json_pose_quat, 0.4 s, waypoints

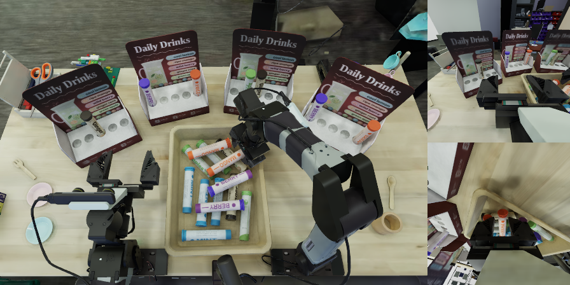R 320 -69 56, 10 16 -98, -85 -50 -17, 44. L 266 248 178, 100 0 -4, 0 -100 -1, 93. Camera -13 3 844, 43 1 -90, 0 -100 -2
{"right": {"position": [0.320, -0.069, 0.056], "rotation": [0.094, -0.866, 0.492, -0.003], "gripper": 0.044}, "left": {"position": [0.266, 0.248, 0.178], "rotation": [0.006, -0.720, 0.003, -0.693], "gripper": 0.093}}

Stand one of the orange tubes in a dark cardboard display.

{"right": {"position": [0.316, -0.070, 0.049], "rotation": [0.089, -0.871, 0.484, 0.002]}}
